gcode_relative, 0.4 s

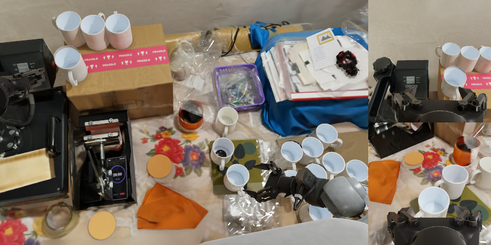R 316 -237 120, 42 53 -73, 78 -62 0, 89. L 604 332 463, 77 -4 -64, -6 -100 0, 88. Camera 110 17 1087, 42 -7 -91, -18 -98 0

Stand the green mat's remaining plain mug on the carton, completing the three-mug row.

T1 G91 G1 X4.8 Y2.0 Z-10.4
T2 G91 G1 X0.0 Y0.0 Z0.0 A0.0 B0.0 C0.0 S89.4
